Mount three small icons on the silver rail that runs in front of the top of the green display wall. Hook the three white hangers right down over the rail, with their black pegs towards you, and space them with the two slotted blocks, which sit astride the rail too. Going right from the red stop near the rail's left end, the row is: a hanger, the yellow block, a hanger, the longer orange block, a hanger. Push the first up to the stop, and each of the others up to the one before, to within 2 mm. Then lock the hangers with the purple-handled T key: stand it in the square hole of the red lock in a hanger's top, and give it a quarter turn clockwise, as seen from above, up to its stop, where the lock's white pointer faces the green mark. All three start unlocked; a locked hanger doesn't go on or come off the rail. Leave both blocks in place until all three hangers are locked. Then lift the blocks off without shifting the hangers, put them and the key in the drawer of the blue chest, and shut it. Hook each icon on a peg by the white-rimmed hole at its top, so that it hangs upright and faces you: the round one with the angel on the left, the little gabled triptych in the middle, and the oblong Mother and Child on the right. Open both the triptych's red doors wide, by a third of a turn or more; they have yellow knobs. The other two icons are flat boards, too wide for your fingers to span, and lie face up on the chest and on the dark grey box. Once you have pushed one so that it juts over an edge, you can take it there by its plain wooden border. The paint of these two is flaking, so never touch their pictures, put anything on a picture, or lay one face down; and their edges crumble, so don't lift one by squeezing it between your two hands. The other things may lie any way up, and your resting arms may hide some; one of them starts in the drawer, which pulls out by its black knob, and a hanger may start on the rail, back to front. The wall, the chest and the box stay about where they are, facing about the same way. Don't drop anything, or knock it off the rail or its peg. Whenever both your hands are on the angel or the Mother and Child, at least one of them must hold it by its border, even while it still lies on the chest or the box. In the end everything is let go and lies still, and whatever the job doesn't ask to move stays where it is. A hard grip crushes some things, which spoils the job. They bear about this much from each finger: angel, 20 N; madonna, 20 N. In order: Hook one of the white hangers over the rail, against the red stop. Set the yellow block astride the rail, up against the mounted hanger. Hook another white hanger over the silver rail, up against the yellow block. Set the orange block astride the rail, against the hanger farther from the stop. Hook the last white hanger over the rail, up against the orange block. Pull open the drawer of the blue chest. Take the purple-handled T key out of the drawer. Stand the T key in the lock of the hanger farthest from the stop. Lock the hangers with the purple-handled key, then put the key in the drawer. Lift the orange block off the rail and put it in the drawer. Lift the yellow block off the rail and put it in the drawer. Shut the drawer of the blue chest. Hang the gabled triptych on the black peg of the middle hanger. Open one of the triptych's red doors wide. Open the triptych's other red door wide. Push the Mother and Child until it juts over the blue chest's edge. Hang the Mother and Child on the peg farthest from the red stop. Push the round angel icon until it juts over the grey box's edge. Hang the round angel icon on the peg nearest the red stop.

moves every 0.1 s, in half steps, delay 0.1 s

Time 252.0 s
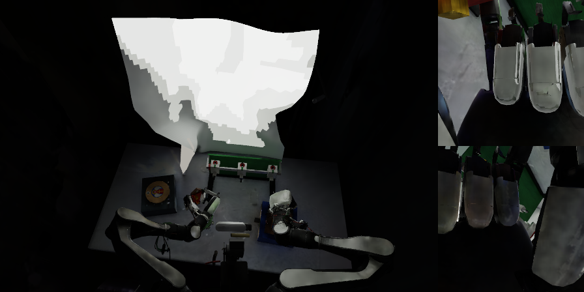C556 R565779352486599501494500400021 L467793381446569549581525553052

L547498471477524511490
L552502470479528507490
L559504469480530502490
L563504468480532500490
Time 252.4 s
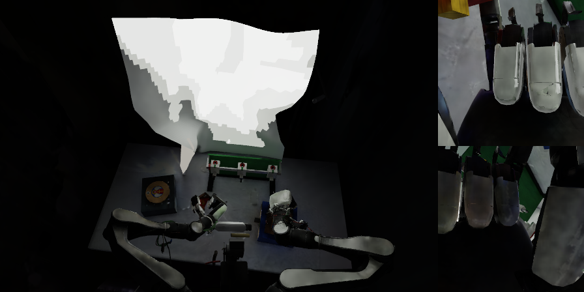C556 R565779352486599501494500400021 L477795374448572546585543530052

L566504468483530497490
L567504469485530493490
L549500481492520494490
L550498483492520491490
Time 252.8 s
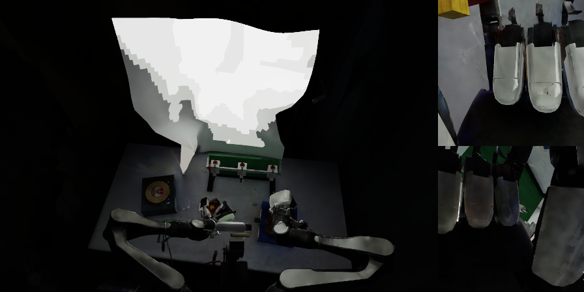C556 R565779352486599501494500400021 L487796369457577548589545509052

L561496480493526490490
L553498483493520487490
L555494489496518484490
L564492492498522483490
